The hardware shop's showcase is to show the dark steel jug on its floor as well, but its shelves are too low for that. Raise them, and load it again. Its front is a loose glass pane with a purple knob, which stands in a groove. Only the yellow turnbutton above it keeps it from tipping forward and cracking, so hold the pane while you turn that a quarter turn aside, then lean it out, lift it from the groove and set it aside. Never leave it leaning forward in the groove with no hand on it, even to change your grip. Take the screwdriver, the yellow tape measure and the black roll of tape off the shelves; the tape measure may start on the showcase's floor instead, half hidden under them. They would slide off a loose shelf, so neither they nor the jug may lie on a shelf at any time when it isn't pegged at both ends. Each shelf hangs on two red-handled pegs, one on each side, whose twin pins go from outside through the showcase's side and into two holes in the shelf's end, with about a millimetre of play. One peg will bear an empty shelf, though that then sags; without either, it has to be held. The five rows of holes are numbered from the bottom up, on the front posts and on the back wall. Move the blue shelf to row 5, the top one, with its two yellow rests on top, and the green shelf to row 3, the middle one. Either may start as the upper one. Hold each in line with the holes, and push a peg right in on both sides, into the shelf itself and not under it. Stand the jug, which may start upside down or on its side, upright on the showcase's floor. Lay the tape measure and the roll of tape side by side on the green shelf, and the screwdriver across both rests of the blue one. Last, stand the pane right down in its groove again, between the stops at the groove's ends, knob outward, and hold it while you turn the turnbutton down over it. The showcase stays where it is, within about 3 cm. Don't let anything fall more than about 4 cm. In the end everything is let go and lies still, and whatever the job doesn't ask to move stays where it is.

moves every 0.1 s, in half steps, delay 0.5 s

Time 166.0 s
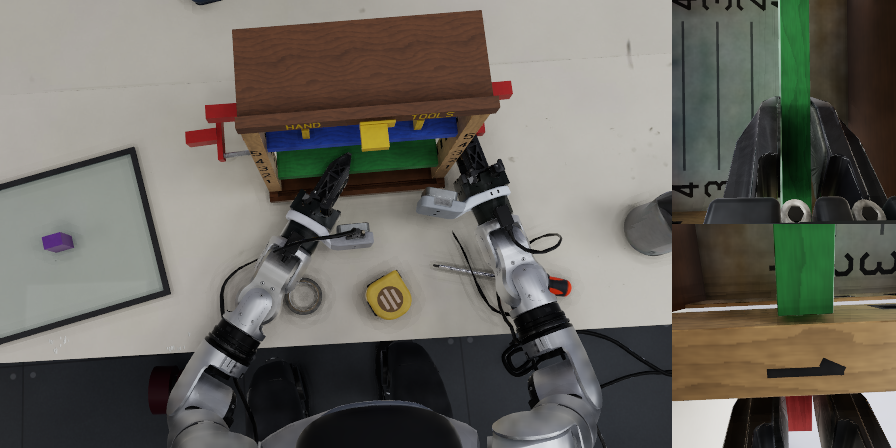C580 R537691319467500594500400500016e565681234 L501692309550500587500600500013e454688229

R524498504
R530500504
R534500502
R532500502
R530500502
R530500504
R528500504
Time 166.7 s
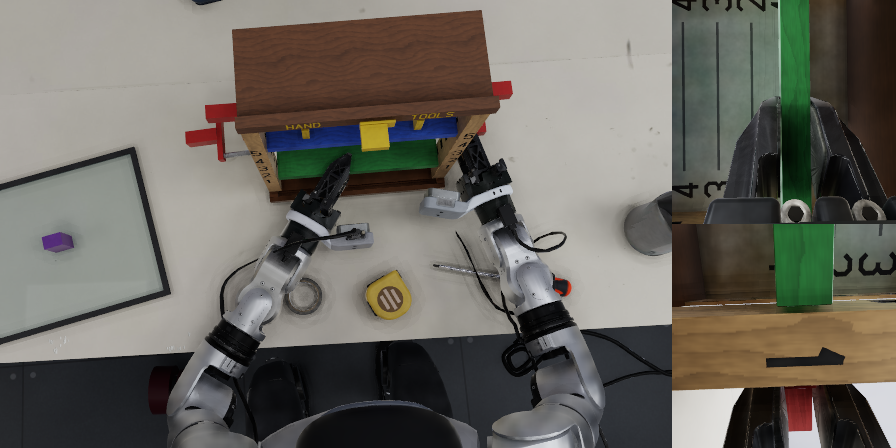C580 R538691319465500594499400499016e566680234 L501692308550500587500600499013e454688229

R528500504
R528498504
R530500504
R528500504
R526498504
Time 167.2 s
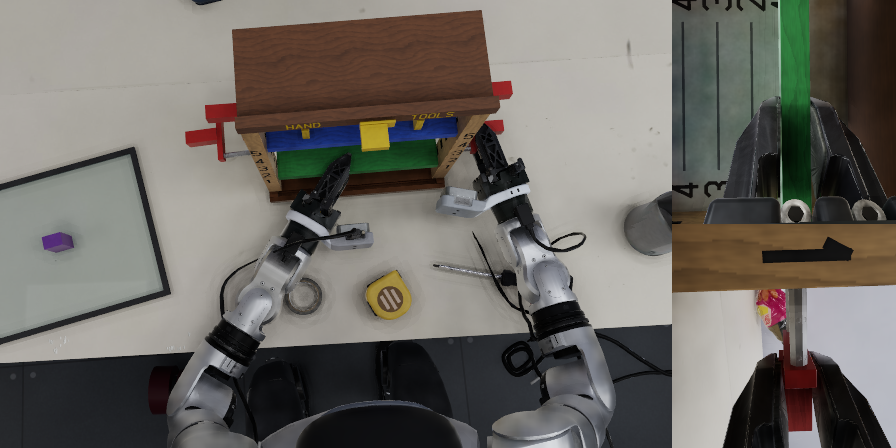C580 R544691320466499594499400499016e569679234 L501692308550500587500600499013e454688229

R522498503
R522498503
R524498504
R524498504
R518498503
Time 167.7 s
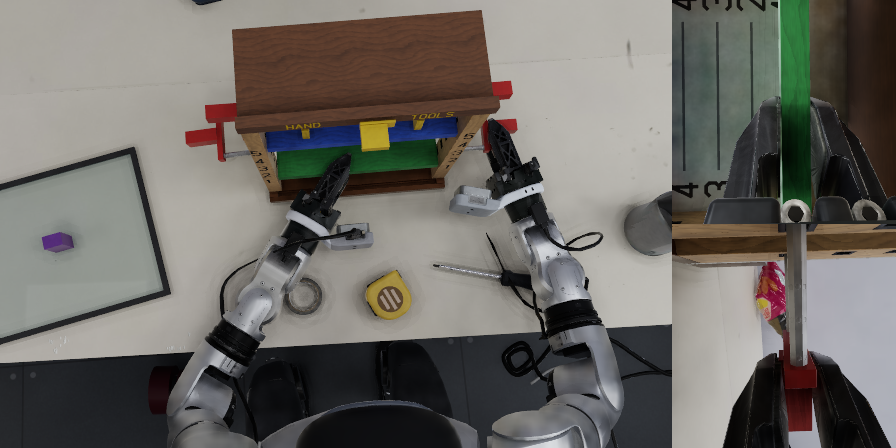C580 R548691320466499594500400499016e570677235 L501692308550500587500600499013e454688229

R512498503
R508496503
R508494503
R506496502
R504498500
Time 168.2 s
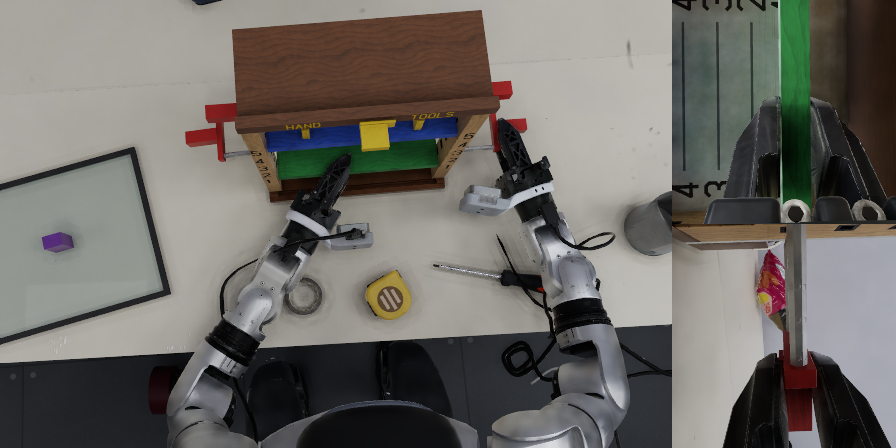C580 R551692320466500594499400500016e571676235 L501692308550500587500600499013e454688229

hold
hold
R514494501 L500488500
R528486502 L502476498
R522464501 L502464496
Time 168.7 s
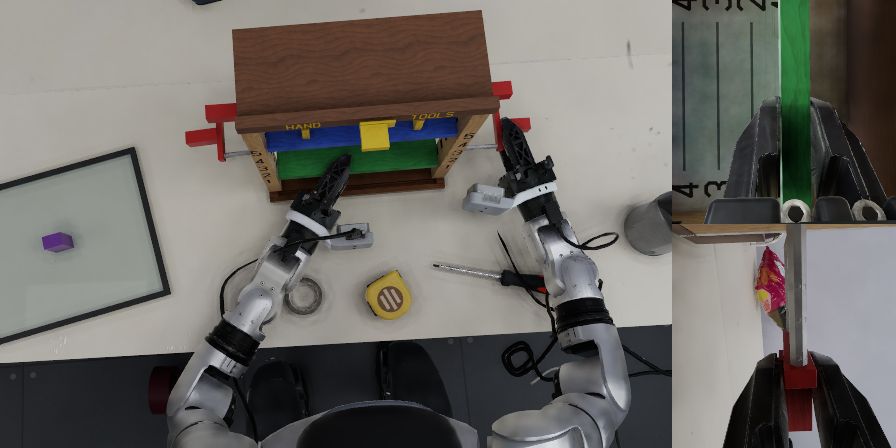C580 R552691320466499594500400499016e572676235 L501692308550500587500600499013e454688229

R510444501 L500460498
R498430500 L500460498
R496432500 L500462498
R490448499 L500460500
R484464497 L500462502
R484484497 L500464504
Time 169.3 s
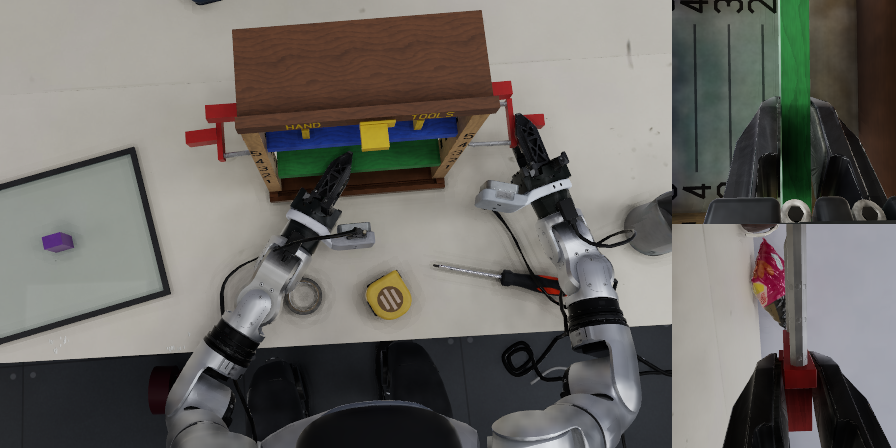C580 R555686321466500594500400500016e574674235 L501688308550501586500600499013e453687230

R486494497 L498464504
R490500497 L498468502
R492504497 L498472502
R494506498 L500482502502500500490
R498506498 L498484502
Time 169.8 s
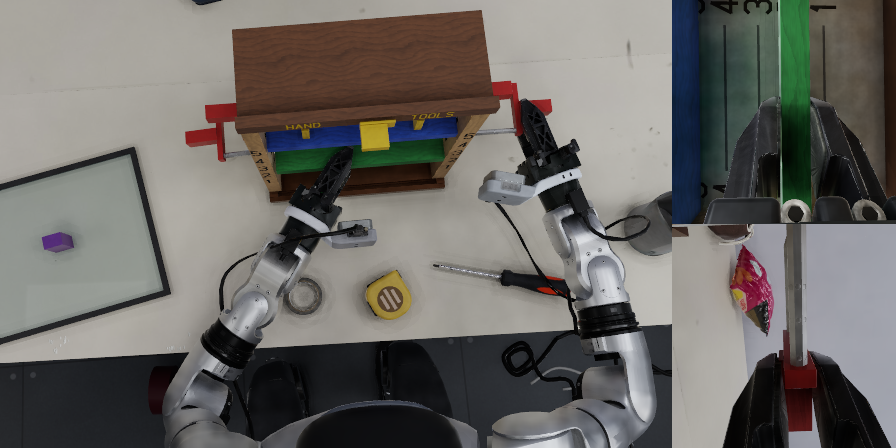C580 R553675320466499594500400499016e576672233 L501681308550501586500600499013e453687230

R498504498 L498490502
R498504498 L500490502
R500504498 L500494502
R500504500 L500494502
L500494502
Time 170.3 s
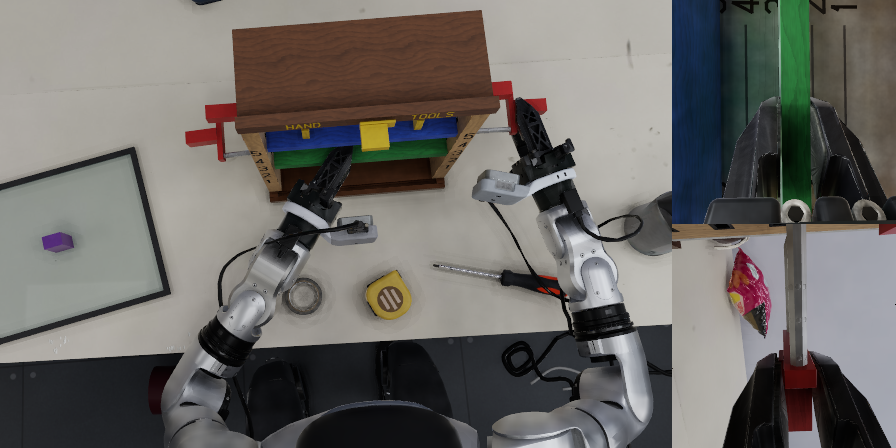C580 R551674320466498594502400499016e576673233 L501677308550501586500600499013e452686231

L500494502
L500494502
L498496500
hold
hold
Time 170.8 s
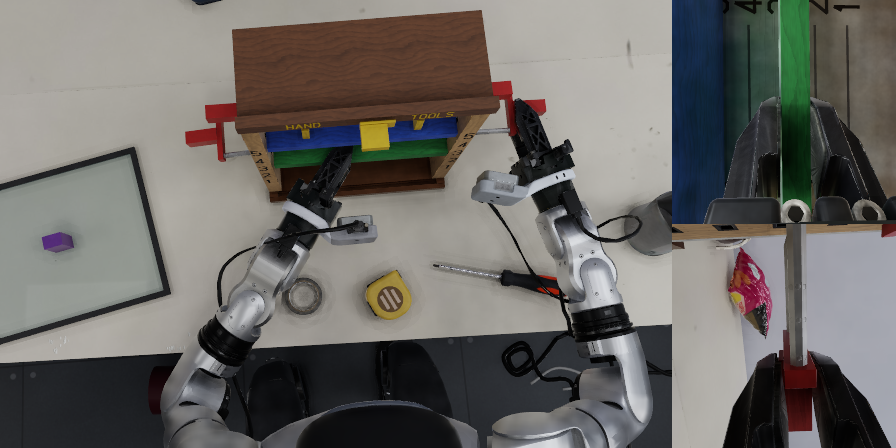C580 R551675320466499594501400499016e575673233 L501677308551501586500600499013e452686232

hold
hold
R494498498500498498490
R488500495
R482498495498496500490
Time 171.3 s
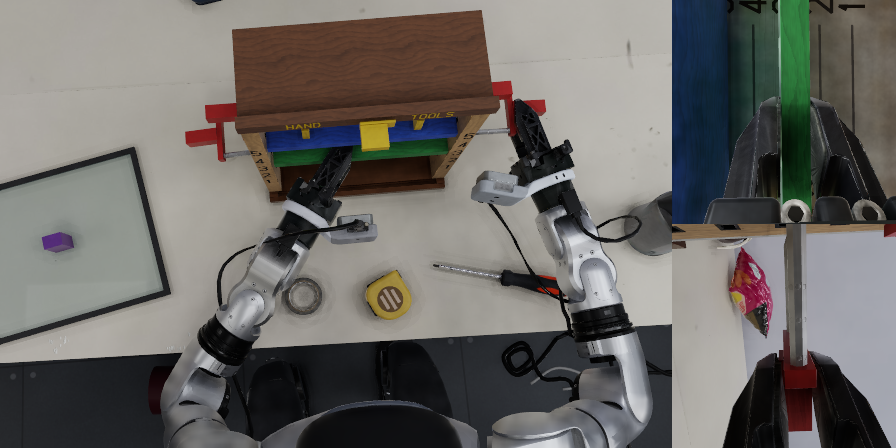C580 R551675320467499594501400499016e575673233 L501676308550500586500600500013e452686232

R482498497
R488500497
R488498499
R484498501
R484498501
R482498499
R482498499
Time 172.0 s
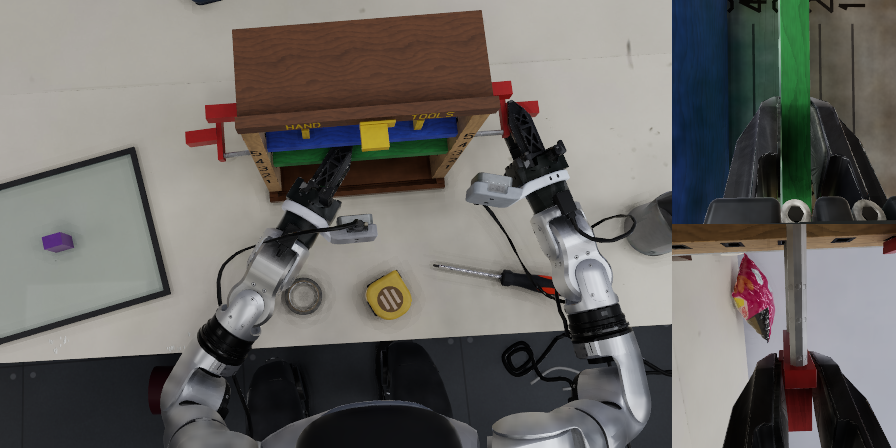C580 R549675320465500594500400500016e575673233 L501676308550500586500600500013e452686232

R482496499
R484496499
R482496497
R482498497
R482496499
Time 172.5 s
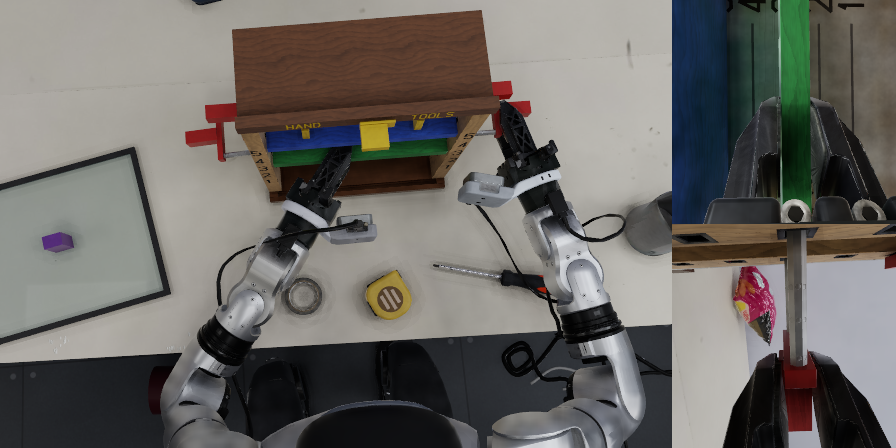C580 R546676320465500594501400501016e574674233 L501676308550500586500600500013e452686232

R482498499
R482496497
R482498497
R480498497
R482498499
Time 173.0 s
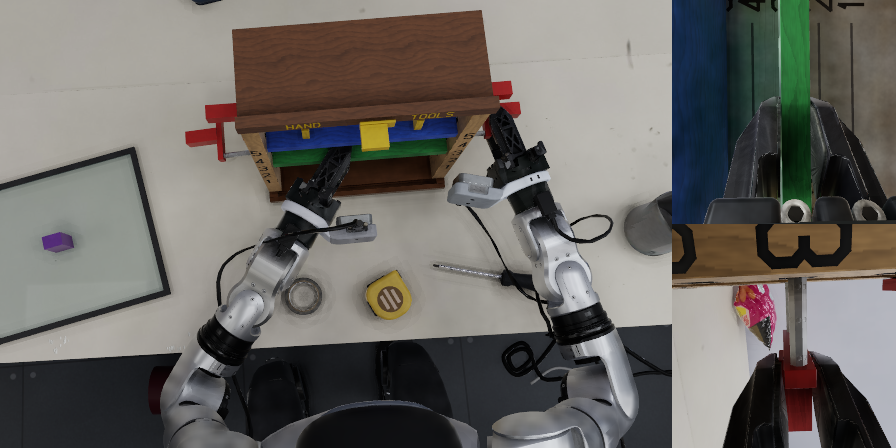C580 R543676320466501594501400501016e573675233 L500676308550500587500600500013e452686232

R480496499
R480498497
R482498497
R480498497
R480498497
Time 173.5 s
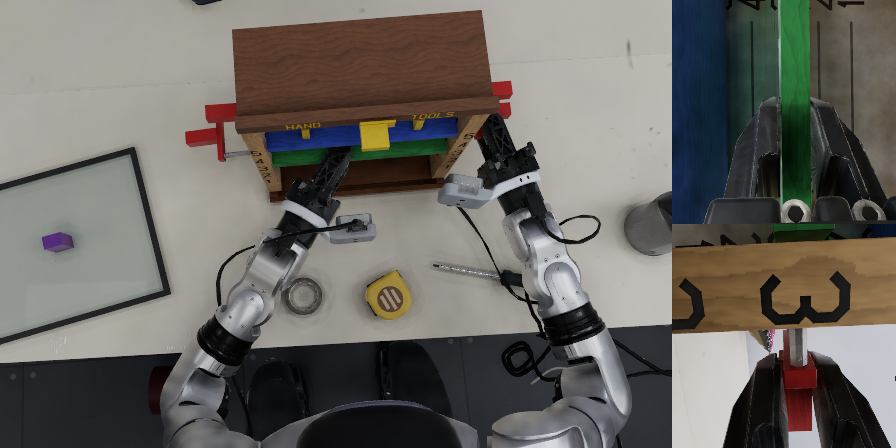C580 R540676319466500594501400501016e571677234 L500676308550500587500600500013e452686232

R480498497
R480498497
R478498497
R478498497
R480498497
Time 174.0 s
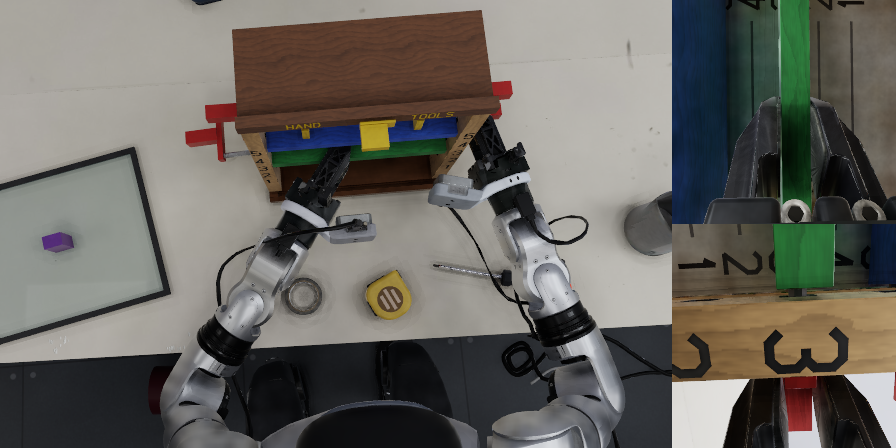C580 R537676319466500594501400501016e570678234 L500676308550500587500600500013e452686232

R480498497502494498490
R480498497500492500490
R480498497500492500490
R480498497500494500490
R480498497500494500490
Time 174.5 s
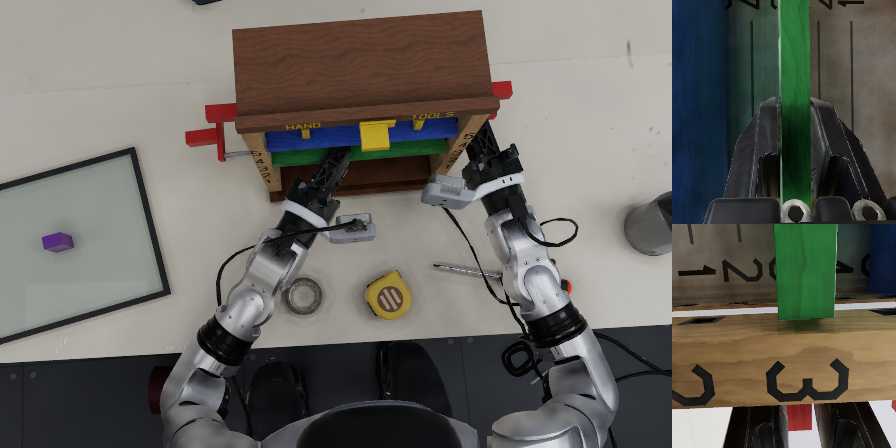C580 R536675319468500595500400500016e569678234 L500676308550500587500600500013e452686232

R480498497500494500490
R482498495500492500490
R488498497500492500518 L500502500500500500540
R496498498500492500518 L502502500500500500540
R506498492500496502514 L500508500500500502530
R515494485 L500514502498500502510
R518496467500498502500 L494518494
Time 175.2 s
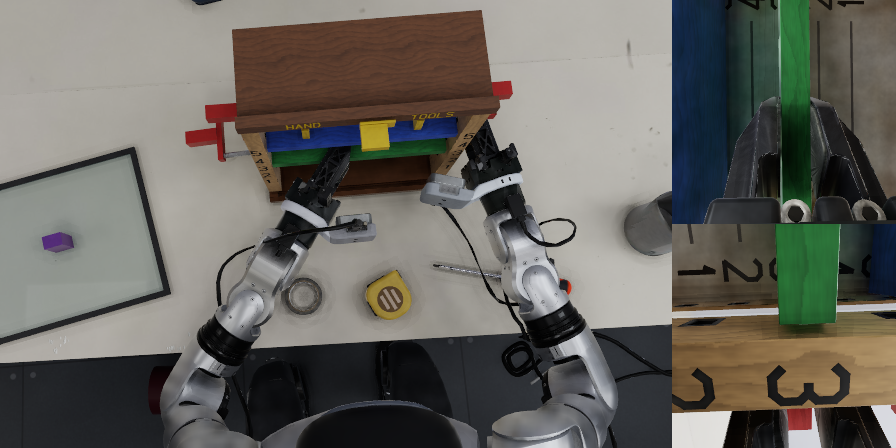C580 R536675319468500595500400500016e569678234 L500676308550500587500600500013e452686232

R515494455502494502500 L489520487
R516490439502486502500 L480514469
R519490429504478504500 L475508456
R501490426504474506500 L453504447500496502500
R483490427503472508500 L440500442502492504500
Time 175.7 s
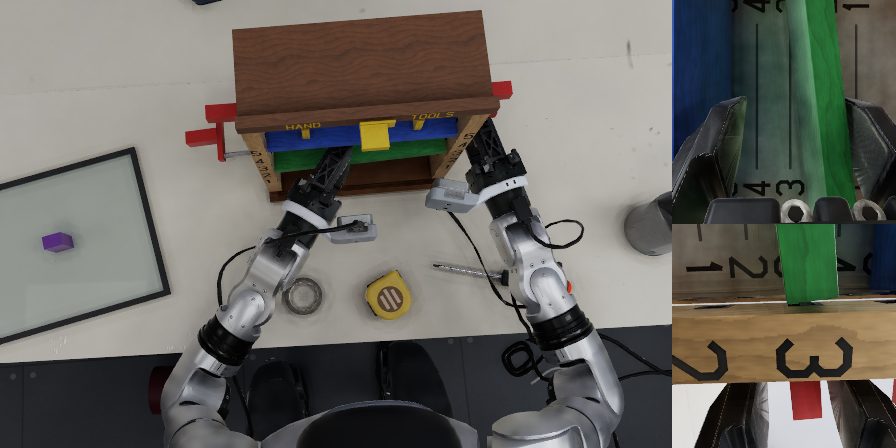C580 R538676317466501594499400501033e571677232 L501676308550499586501600501051e452686231

R431492444503470508500 L405498452502484504500
R391496457504470506500 L378496464504476502500
R380500472502472502500 L361496477504470500500
R393510481498476496500 L361494481502466498500
R427512487496484496500 L377494488500466498500
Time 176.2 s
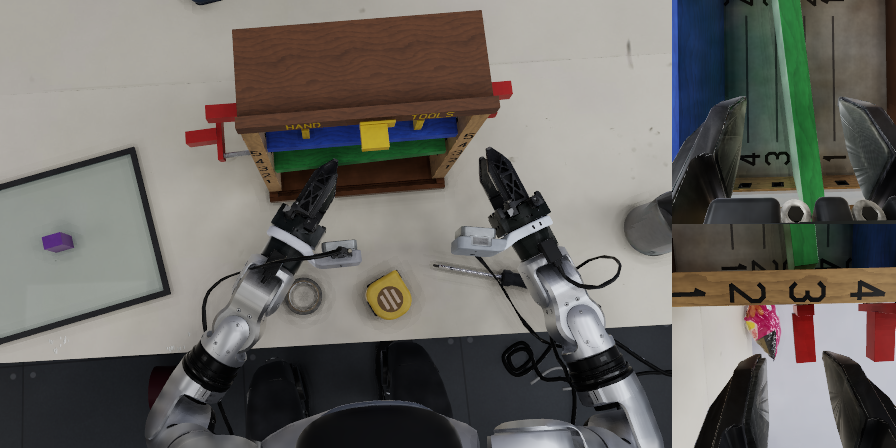C580 R541677302454501589499400501033e577673221 L493679298549501587499600500051e446685220

R451514489496490498500 L392496493500468498500
R475510490496496498500 L422500497498476500500
R486504493 L442506496496482500500
R494502494 L466510498496490502500
R494502494 L478512499496494502500
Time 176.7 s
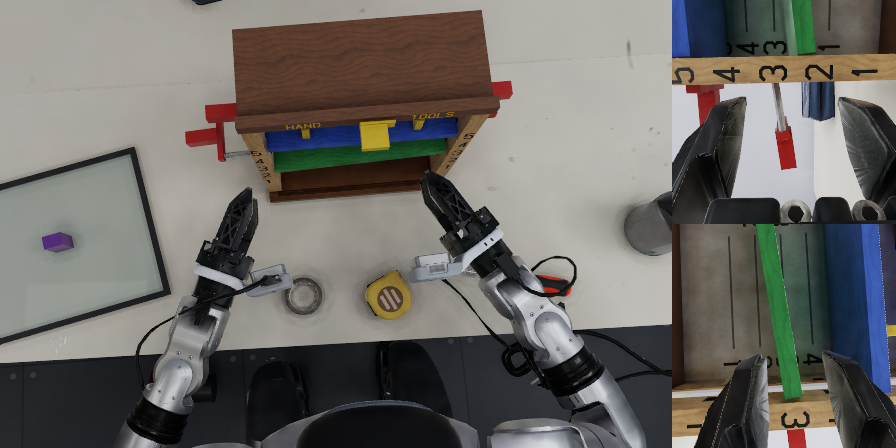C580 R520676297438498578501400499033e574676222 L465679292529500596499600501051e438678206

R494502496 L486512497494496504500
R494502496 L488512497494496504500
R496502496 L490512497494498504500
L490512497496498502500
L492510497
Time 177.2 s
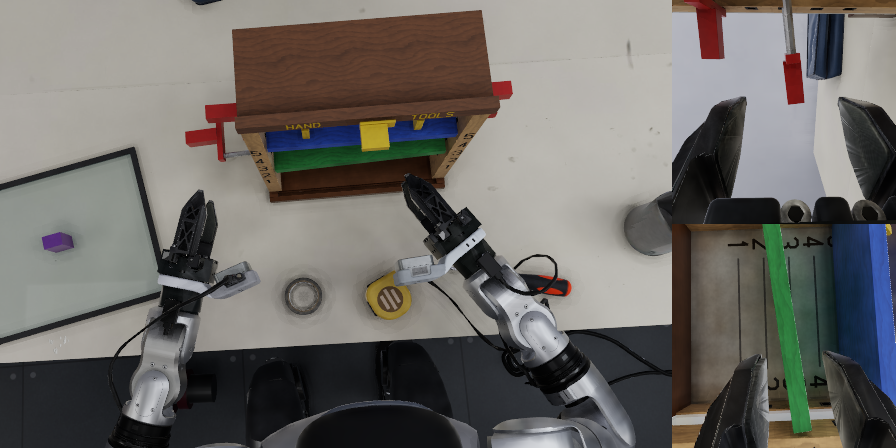C580 R517677296437500578500400500033e572678224 L456677292519498598500600502051e437676202

L494506500
hold
hold
hold
hold
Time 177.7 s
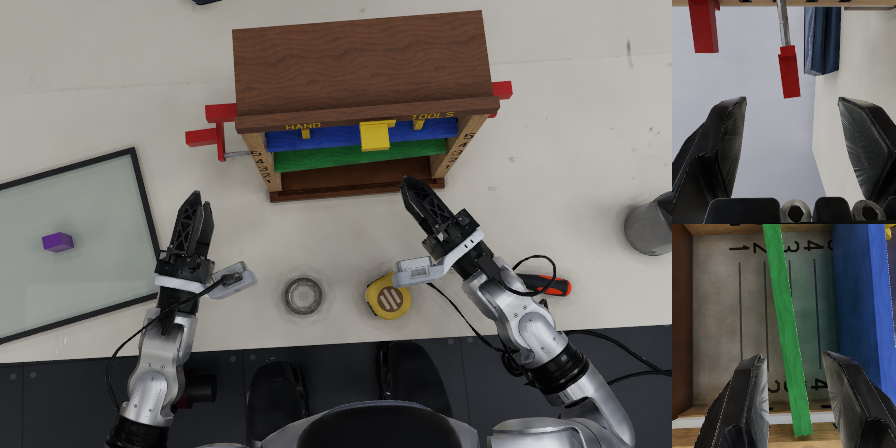C580 R516677296436500577500400500033e572678224 L455678291518500598499600500051e436676201

hold
R485498519500500500519 L503498522500500500488
R470498538502500500519 L507496547500500500488
R465504546500500500510 L510500563498502500494
R471512542 L508508563
R476512537 L507512555
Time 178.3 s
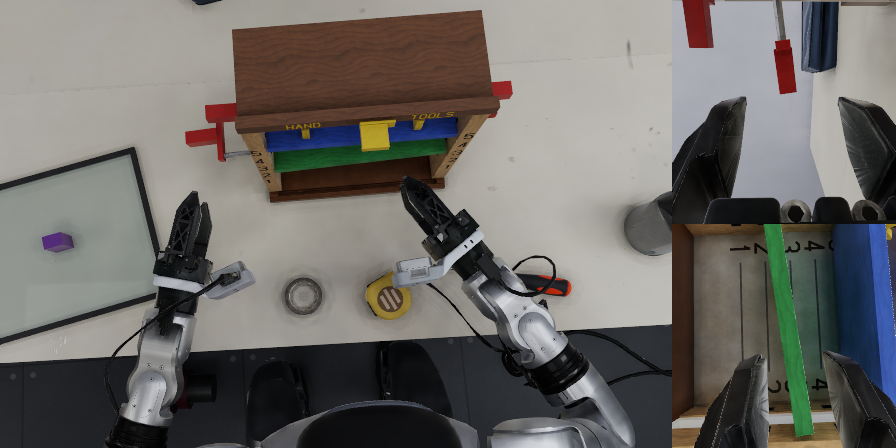C580 R516677296436500577500400500033e571679225 L454679291517500598499600500051e436676203

R478508535 L507510547
R480506531 L507508541
R482504527 L507506541
R489504519 L506504534
R493504514 L506504528
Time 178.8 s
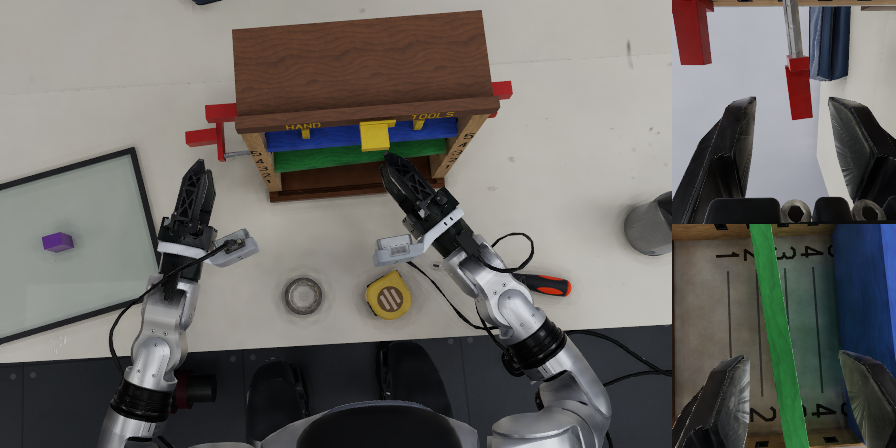C580 R509676304436498577502400499051e566681232 L456677303519499598499600501040e436678213

R497500508 L507502518
R500498506 L507500514
R500496504 L505496508
R500496504 L506494506
R500496504 L506494504
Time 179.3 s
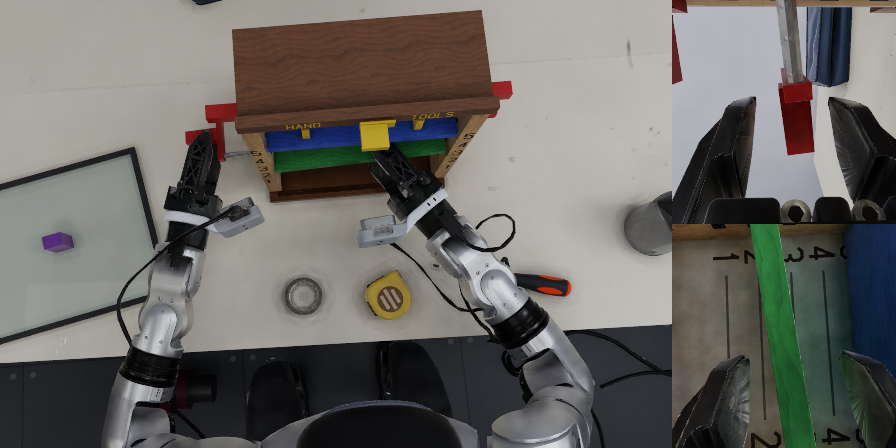C580 R506677308436500577501400500051e563681237 L457678311518500598500600500040e438680221

L506494504
L506494504
L506492504
L504494502
hold
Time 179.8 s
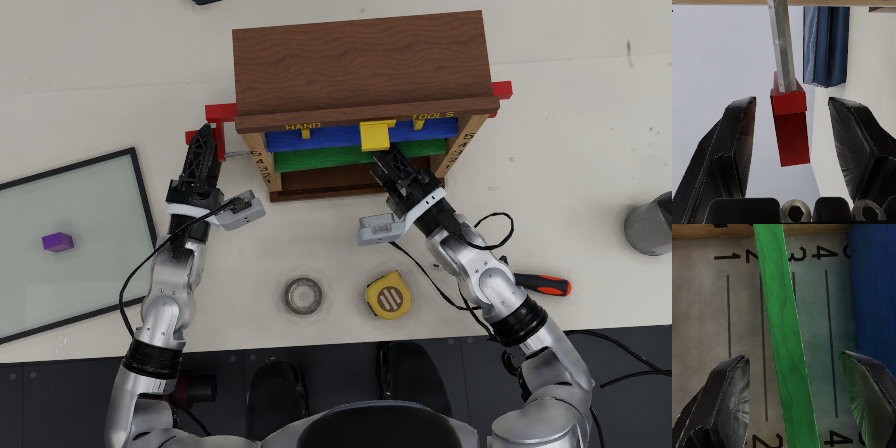C580 R506677309436499577501400500051e562681238 L457679313518501598500600499040e438680223

hold
R500498500500500500460 L502496500502500500460
R500496500500500500460 L502494500502500500460
R500494500500500500463 L500492500502500500475
R500490500502500500482 L498500498498500500485
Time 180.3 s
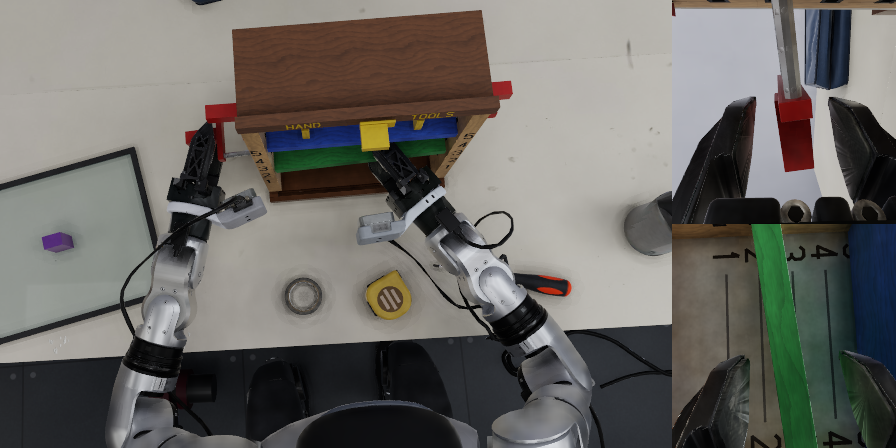C580 R506677309436499577501400500051e562681238 L457678313518501598500600499040e438680223

R500496500500500500487 L498498498498500500485
R500498498498500500488 L498496498498500500485
R502496498498500502488 L498496500
R502494498 L498496500
R500494500 L498496500
